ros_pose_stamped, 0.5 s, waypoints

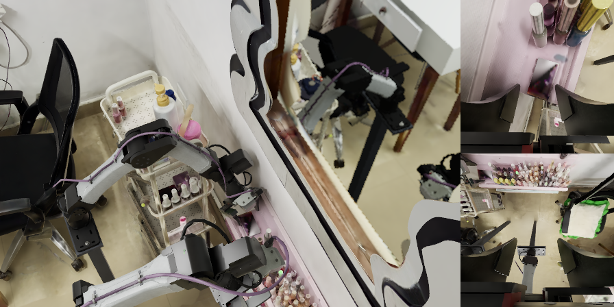R 271 -274 409, 45 1 -89, 0 -100 -1, 87. L 491 67 29, 26 -73 -64, -96 -23 -13, 74. Camera 91 -630 1475, 26 53 -81, 90 -44 0
right_pose: {position: {x: 0.2714, y: -0.2743, z: 0.4093}, orientation: {x: -0.973, y: 0.000, z: -0.232, w: 0.005}}
right_gripper: {position: 0.0870}
left_pose: {position: {x: 0.4912, y: 0.0669, z: 0.0293}, orientation: {x: 0.694, y: -0.580, z: 0.368, w: 0.217}}
left_gripper: {position: 0.0740}

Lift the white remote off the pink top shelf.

left_pose: {position: {x: 0.4930, y: 0.0692, z: 0.0241}, orientation: {x: 0.696, y: -0.578, z: 0.369, w: 0.215}}
left_gripper: {position: 0.0739}
